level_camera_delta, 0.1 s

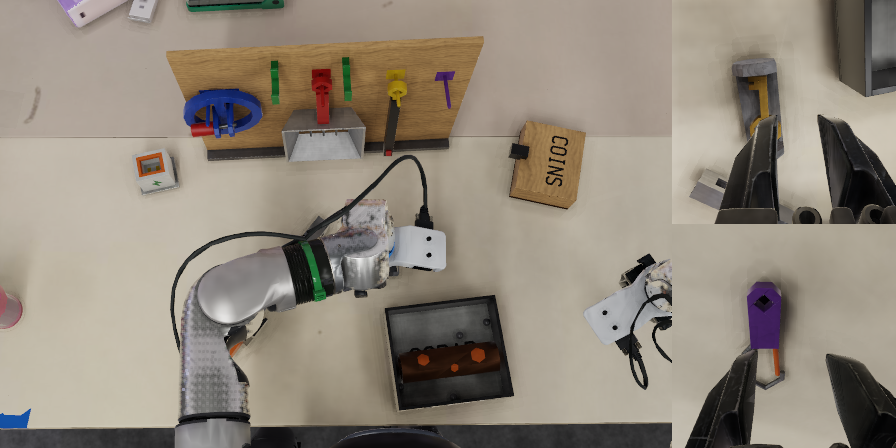R 388 907 177, 9 99 10, -50 -4 86, 39. L 54 899 207, 14 99 -8, -4 -7 -100, 22. Camera 959, 0 96 29, 100 0 0

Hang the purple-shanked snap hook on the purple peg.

R513501491497500496501 L502505517508500526495
